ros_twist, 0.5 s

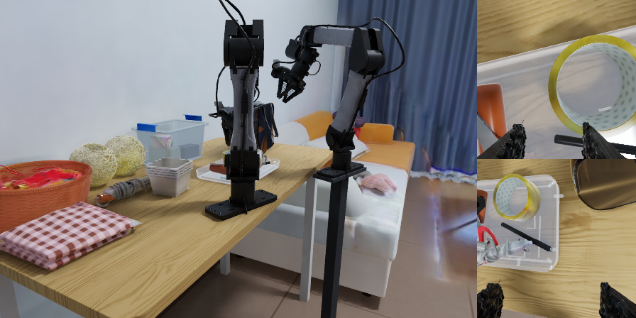R 235 -184 241, 28 44 -86, 31 -88 -35, 61. L 259 42 105, 38 1 -93, 7 -100 2, 37. Camera -598 780 349, 72 -64 -26, -67 -75 0

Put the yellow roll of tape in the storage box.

right_twist: {linear: {x: 0.000, y: 0.000, z: 0.000}, angular: {x: 0.00, y: 0.00, z: 0.00}}
right_gripper: {position: 0.061}
left_twist: {linear: {x: 0.027, y: 0.007, z: -0.087}, angular: {x: 0.03, y: 0.03, z: 0.00}}
left_gripper: {position: 0.037}
